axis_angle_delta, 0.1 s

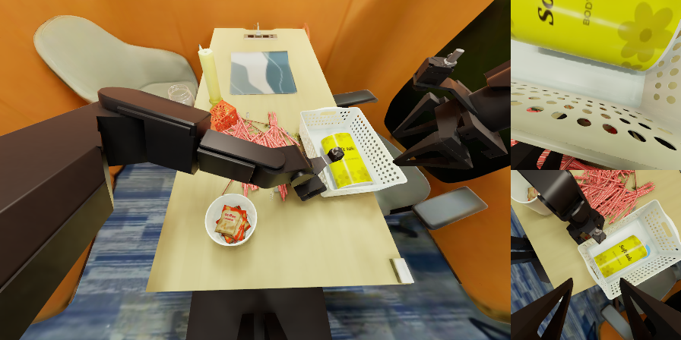R 400 -245 220, 16 34 -93, 91 -42 0, 69. L 435 -143 15, 20 -49 -85, -95 -33 -3, 70. Base. Camera 221 24 444, 51 -2 -86, -2 -100 1

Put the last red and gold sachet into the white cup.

right position: 0.0 0.0 0.0; gripper: 6.8
left position: 0.0 0.0 0.0; rotation: -0.13 0.24 -0.96 0.1; gripper: 6.5
